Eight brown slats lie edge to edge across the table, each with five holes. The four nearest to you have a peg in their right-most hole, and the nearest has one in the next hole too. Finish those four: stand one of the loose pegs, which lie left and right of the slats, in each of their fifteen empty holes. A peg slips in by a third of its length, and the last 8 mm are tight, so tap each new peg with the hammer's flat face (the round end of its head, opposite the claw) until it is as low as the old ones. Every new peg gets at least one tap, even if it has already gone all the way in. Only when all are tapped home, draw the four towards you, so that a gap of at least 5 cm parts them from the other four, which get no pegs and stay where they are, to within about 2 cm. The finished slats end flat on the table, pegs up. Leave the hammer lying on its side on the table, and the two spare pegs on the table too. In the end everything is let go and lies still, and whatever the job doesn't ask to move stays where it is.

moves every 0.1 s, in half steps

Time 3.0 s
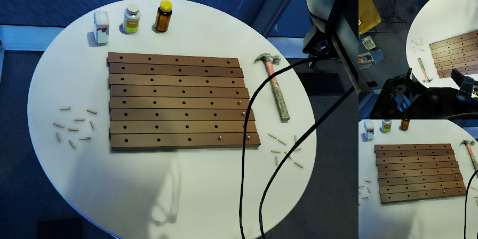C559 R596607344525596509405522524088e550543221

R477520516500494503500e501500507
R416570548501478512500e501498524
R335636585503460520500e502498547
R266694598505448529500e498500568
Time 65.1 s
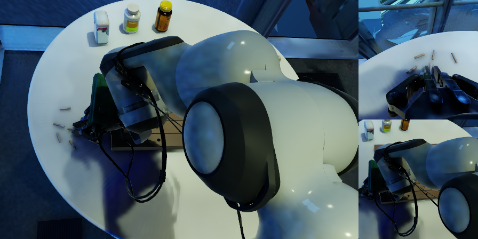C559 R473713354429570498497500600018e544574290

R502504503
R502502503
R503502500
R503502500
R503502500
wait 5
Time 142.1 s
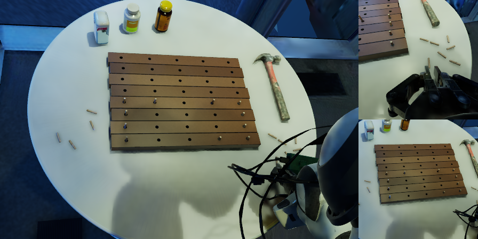C559 R621707338508570571599500489018e572559269

R506510533
R506518531
R507522528
R506526523495502504500
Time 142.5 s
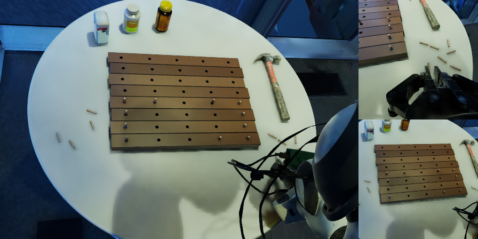C559 R622708341508569572599499490018e572560271

R503528520495502504500
R501526514495502504500
R500524513
R500522510
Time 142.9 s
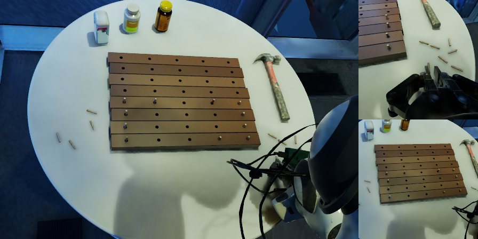C559 R622710342508570571599499490018e572562273

R500518510
R499516508
R497514510
R497514510
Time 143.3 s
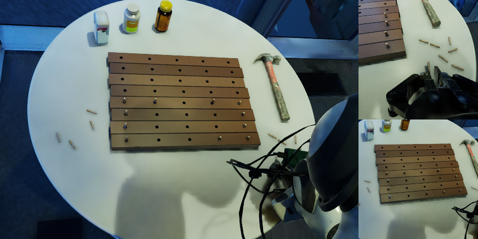C559 R622711342508570571599499490018e572563274

R497512510
R497512510
R497512510
R499512511
R497510510
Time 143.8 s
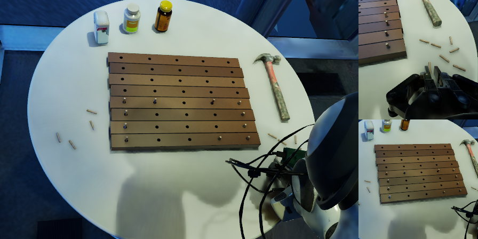C559 R622712343507570571599500490018e572563275

R501508504
R504506502
R503504500
R503504500
R502504499
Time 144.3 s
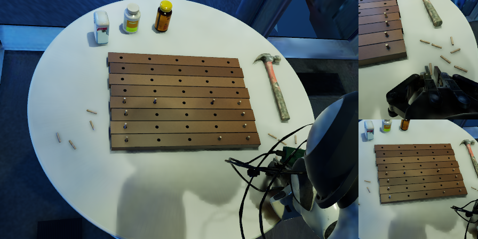C559 R622712344507570571599500489018e573564275

R502504499
R503504498
R502504496
R502504496
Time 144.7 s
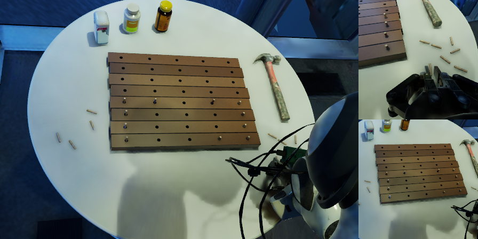C559 R622712344507570571599501489018e573564275

R500504497
R500504497
R500502497497500500482
R500502497497500500482
R499502496499500498484
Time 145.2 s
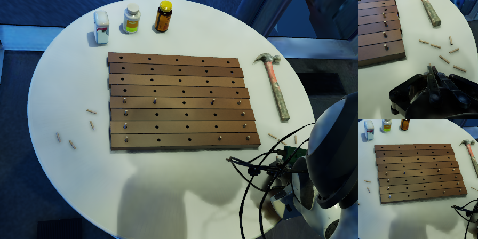C559 R622712344508571570599500489005e573564275

R496502498500500500495
R496502498
R496502498
R496480498
R496456498
R494428499496494501496
